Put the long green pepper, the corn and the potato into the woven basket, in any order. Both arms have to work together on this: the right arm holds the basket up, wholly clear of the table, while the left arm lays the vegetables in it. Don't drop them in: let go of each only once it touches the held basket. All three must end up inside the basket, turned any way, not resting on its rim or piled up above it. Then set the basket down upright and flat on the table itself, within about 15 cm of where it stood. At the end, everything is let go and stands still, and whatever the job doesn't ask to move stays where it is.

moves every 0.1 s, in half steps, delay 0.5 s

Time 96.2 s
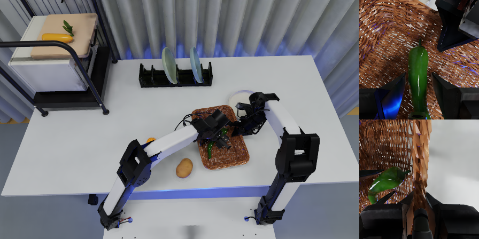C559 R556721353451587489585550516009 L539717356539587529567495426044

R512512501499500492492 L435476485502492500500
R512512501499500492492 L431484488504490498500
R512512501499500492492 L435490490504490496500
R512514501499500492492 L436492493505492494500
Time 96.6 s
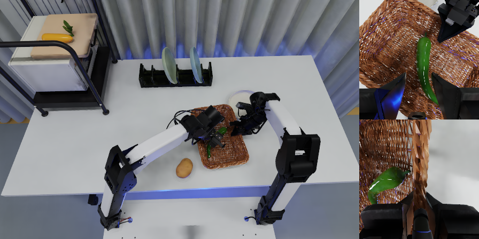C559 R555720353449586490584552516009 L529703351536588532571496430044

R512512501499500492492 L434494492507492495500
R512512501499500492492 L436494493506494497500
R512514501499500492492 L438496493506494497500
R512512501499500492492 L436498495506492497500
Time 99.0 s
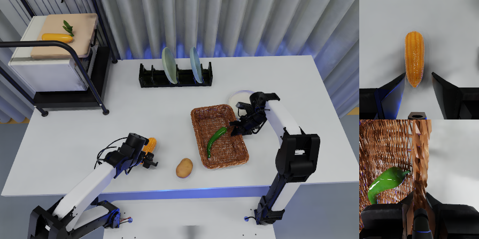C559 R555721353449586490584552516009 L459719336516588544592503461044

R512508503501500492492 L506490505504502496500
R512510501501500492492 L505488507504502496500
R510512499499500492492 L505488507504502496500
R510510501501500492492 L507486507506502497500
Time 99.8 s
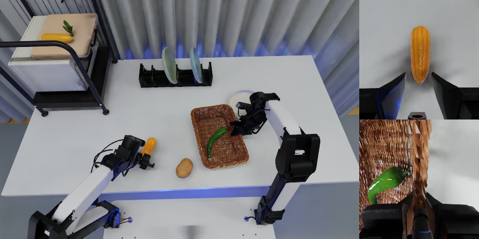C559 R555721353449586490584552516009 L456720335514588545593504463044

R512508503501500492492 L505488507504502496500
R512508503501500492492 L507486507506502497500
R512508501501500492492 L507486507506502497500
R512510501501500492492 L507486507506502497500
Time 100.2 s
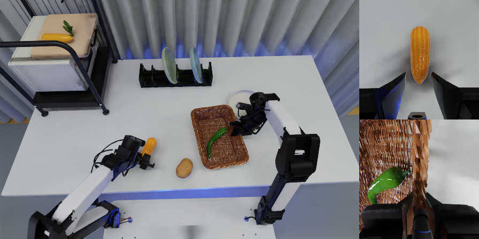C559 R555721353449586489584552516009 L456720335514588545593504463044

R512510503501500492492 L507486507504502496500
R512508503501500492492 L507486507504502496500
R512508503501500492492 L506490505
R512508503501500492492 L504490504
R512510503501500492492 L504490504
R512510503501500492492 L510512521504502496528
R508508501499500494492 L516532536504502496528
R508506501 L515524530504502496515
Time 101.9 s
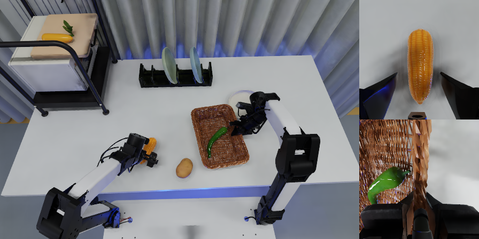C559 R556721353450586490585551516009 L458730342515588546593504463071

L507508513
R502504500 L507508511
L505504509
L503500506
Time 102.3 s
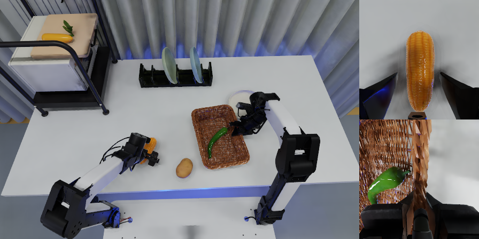C559 R556721353452587490585549516009 L459733344515587546593503463071

L504496504
L504496504
L504496502
L504496502
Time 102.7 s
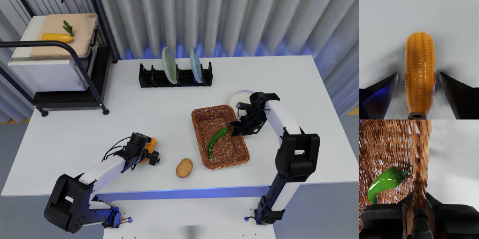C559 R556722353452587489586549516009 L460735346515587546593503463071

L504496502
L504496502
L504496502
L504496502
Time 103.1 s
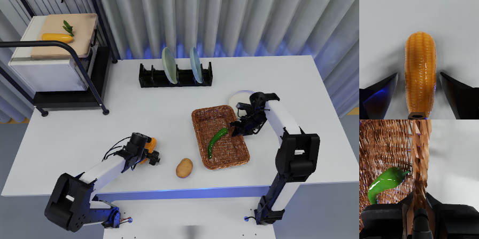C559 R556722353452587489586549516009 L459735346515587546593503463071

L502496502
L502496502
hold
hold
hold
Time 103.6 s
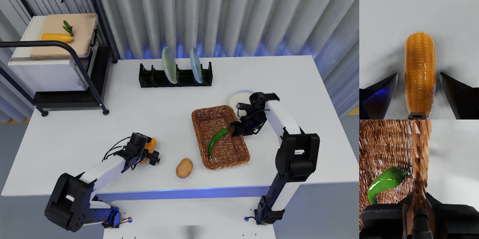C559 R556722353453587489586549516009 L460735346516587547593503462071

hold
L502498502500500500460
L502498502500500500460
L500500500500500500460
L500500500500500500460
L500500500500500500460
L500500500500500500460
L500500500500500500460
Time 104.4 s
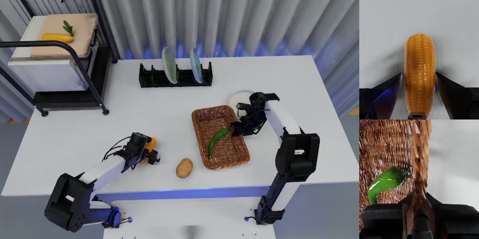C559 R556722353453587489586549516009 L460735346516587547593503462050

L523478507500504500490
L547454515500508500490
L566432524500512500490
L572426522498512502490
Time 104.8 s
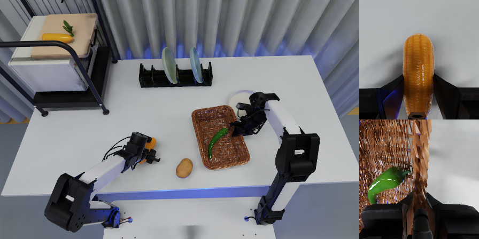C559 R556722353453587489586549516009 L460735346517587547593503462042

L576422521498512502490
L576424521498512502490
L574426521498512504490
L576426521498512504490
L568444520498510504490
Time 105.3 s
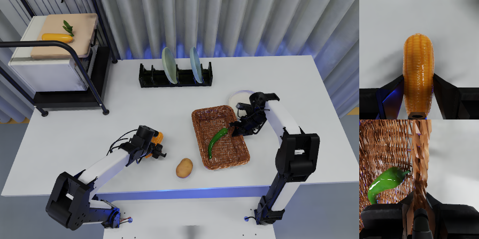C559 R556722353453587489586549516009 L470725350521586546589502455042

L560462519498510504490
L556472519496512504490
L537482512498508502490
L541490511498510502490
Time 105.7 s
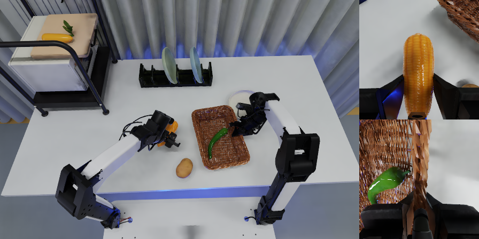C559 R556722353453587489586549516009 L486709356526586545584503446042

L556494517498516504490
L572492522500520502490
L547498513498514502490
L547504513498514502490
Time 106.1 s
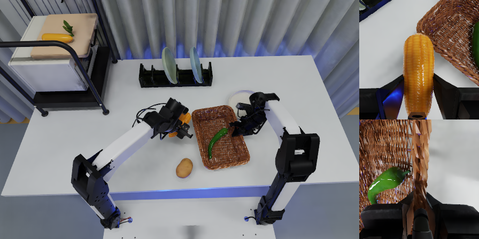C559 R556722353453587489586549516009 L498700360528586542581503441042

L558506519498518502490
L574510523500522500490
L549510512498516502490
L545524511498514502490
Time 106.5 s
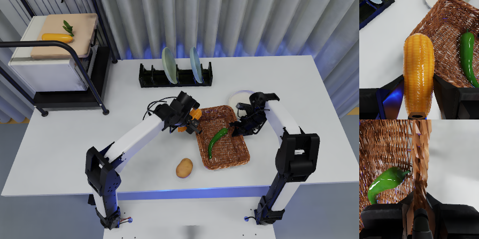C559 R556722353453587489586549516009 L509698364532586539574503433042

L553536514498516502490
L564548517498520502490
L543532509500514502490
L526536503500510500490
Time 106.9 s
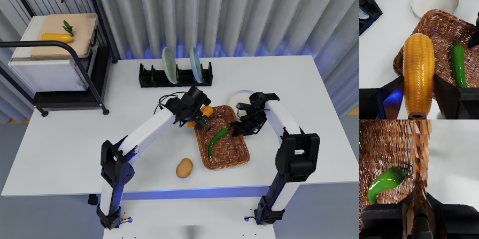C559 R556722353453587489586549516009 L520698368536586535567502426042

L520542504500508500490
L522550504500508500490
L520546502
L516534502
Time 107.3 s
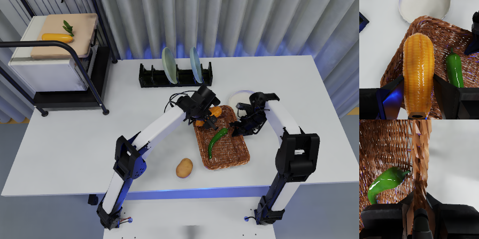C559 R556722353453587489586549516009 L530704371539587531559502419042

L512530501
L508528501498502500490
L508528499
L506528499
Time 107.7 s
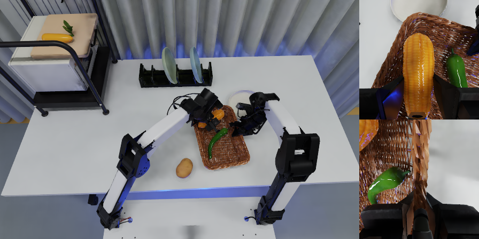C559 R556722353453587489586549516009 L533710372540587530555503417042

L506528499498502500490
L506528499
L506524499
L504518498
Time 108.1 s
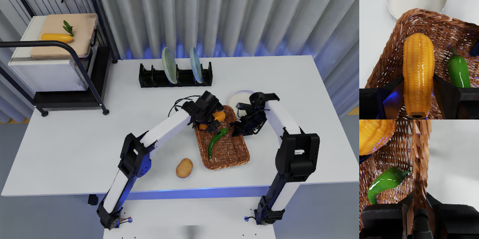C559 R556722353453587489586549516009 L534713372541586529555503416042

L504514498
L502514498
L502514498
L502514498
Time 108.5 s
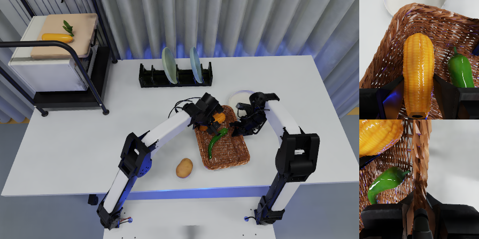C559 R556722353453587489586549516009 L535716372542586529554502416042

L502514498
L502514498
L502514498
L502514498
L502514498
L502512498
L500512498
L500512498
L500512498
L500512498
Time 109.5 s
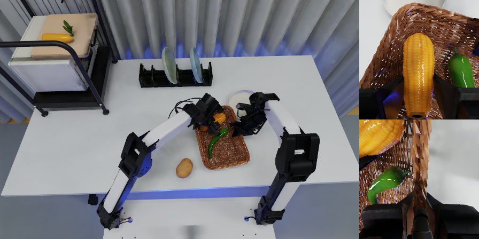C559 R557722353453588489586548516009 L535717372542586529554502416042

L500512498
L500512498
L500512498
L500512498
L500510498
L498510498
R498496502 L498508498
R498496502 L498506498
R498496502 L498506498
R498496502 L498506498
R496496502 L498506498
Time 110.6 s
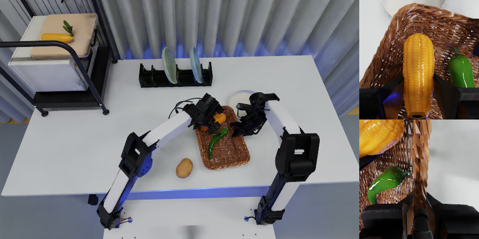C559 R557722353453588489586548515009 L535717372542586529554502416042

R496498502 L498508498
R498498502 L498506498
R496498502 L498506498
R496498502 L498506498
R496496502 L496506498
R496496500 L496506498500502502517
R496496502 L496504498500502502517
R496496502 L496504498500500502514
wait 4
L487472490500496500500
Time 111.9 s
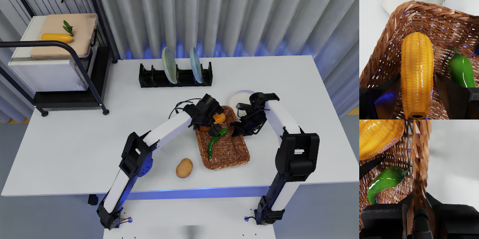C559 R557722353452587488586549515009 L535718372542586528553502415056

L474446481500492500500
L460420463500488500500
R506504499 L451406454502486496500
R506506497 L452426444502486496500
R506506497 L456450445502488498500
R506506497 L460464447502490498500
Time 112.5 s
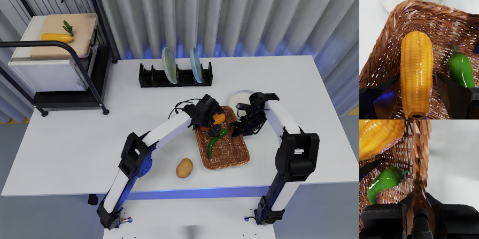C559 R556722353452587489585550516009 L534717371540587528554502416057

R506504499 L460472447502490496500
R506504499 L462478445503490494500
R506504499 L466482444505490494500
R506504499 L466488444505488494500
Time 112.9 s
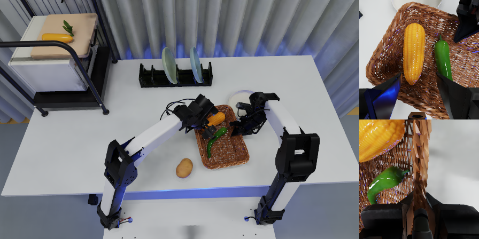C559 R556721353451586489585550516009 L525704361538587531559503419057

R506504499 L466496446505486494500
R504504498 L465500450505484494500
R504504498 L467506450505484493500
R504504498 L469512452505482493500
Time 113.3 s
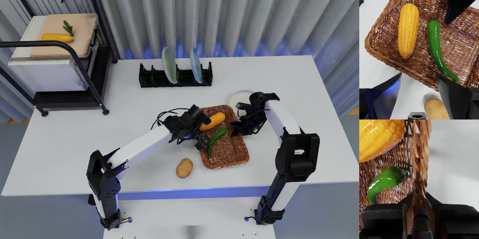C559 R556721353451587489585550516009 L517702348536588532563503422057

R504502500 L469516452505480493500
R504502500 L471522456505478493500
R504502498 L474520463507480493500
R504504498 L479516469507482493500
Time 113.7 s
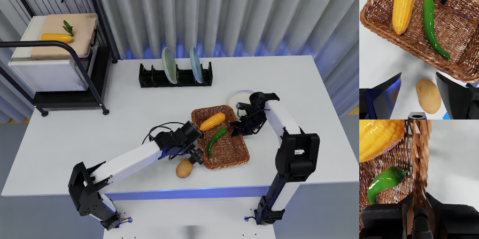C559 R556722353452587489585550516009 L510703337533588534567504426057

R504504498 L484508478505484493500
R504504498 L490504485505486493500
R504504498 L491502489505488493500
R504502498 L493500491505490493500
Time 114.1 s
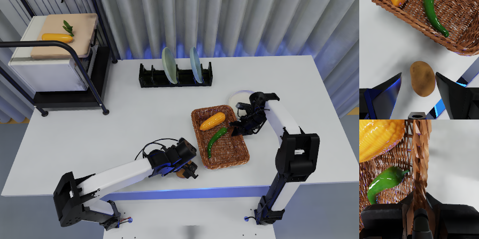C559 R556721353452587489585550516009 L502711325530587539574504433057

L496496496505490493500
L498494496505492493500
L498494498505492494500
L496494498503492494500
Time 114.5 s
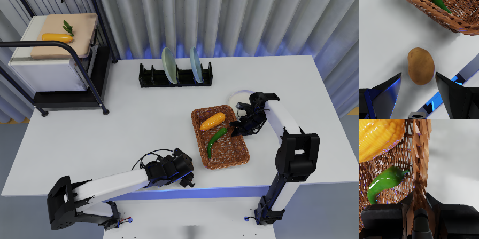C559 R556722353452587489585549516009 L499715319527587542579505438057

L496496498503492494500
L498494500505494494500
L502490502505496494500
L503486506505496494500
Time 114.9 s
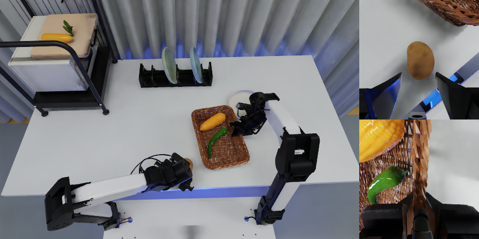C559 R556722353452587489586549516009 L497717316526586543581505441057

L503486506503496494500
L503486508503498494500
L503486506505498494500
L503486506503498494500
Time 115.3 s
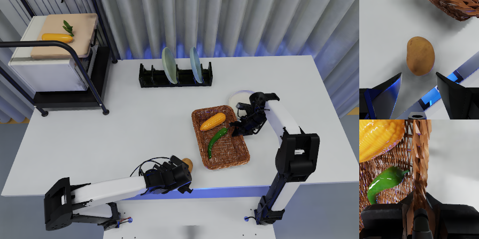C559 R556722353453587489586549516009 L496719314525586544582505443057

L503486506503498494500
L503486506503498494500
L503488506
L504488504
L506488505
L506488505
L506488505
L506488505
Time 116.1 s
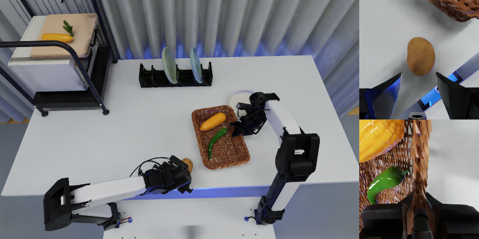C559 R556722353453587489586549516009 L496719315525586544583505444057

L513502514502498496530
L518516522502496496530
L521534531502496498518
L519538530
L517534526
L514522518
L512518516
L509516513
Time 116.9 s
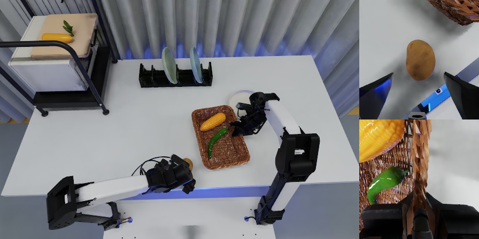C559 R556722353453587489586549516009 L498721317525586545584504445086

L507516513
L507514511
L507512511
L507510511
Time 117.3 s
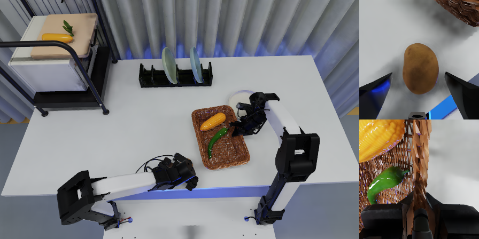C559 R556722353453587489586549516009 L500727321525585546584504446087

L505512509
L505510509
L503506506
hold
